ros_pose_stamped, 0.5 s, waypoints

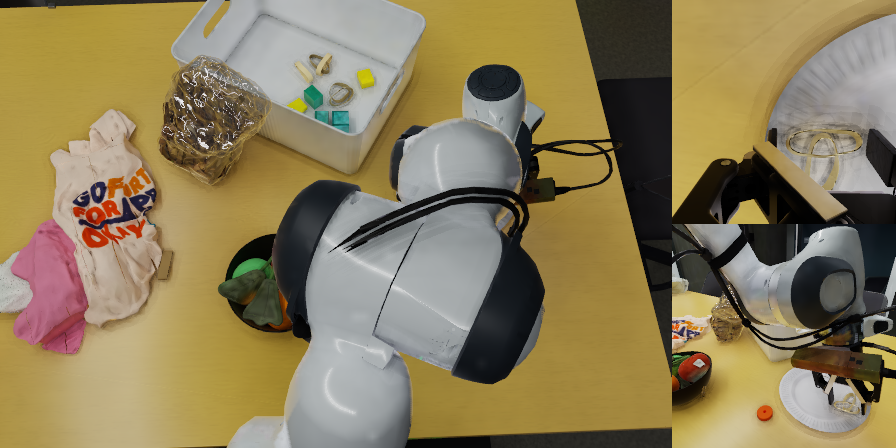R 443 -354 28, -3 -23 -97, 12 96 -24, 68. Camera -2 -5 1014, 40 -5 -92, -14 -99 0
pose: {position: {x: 0.4428, y: -0.3542, z: 0.0279}, orientation: {x: -0.060, y: -0.991, z: 0.119, w: 0.008}}
gripper: {position: 0.0678}

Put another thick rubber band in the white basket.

pose: {position: {x: 0.4440, y: -0.3543, z: 0.0262}, orientation: {x: -0.059, y: -0.991, z: 0.120, w: 0.006}}
gripper: {position: 0.0679}
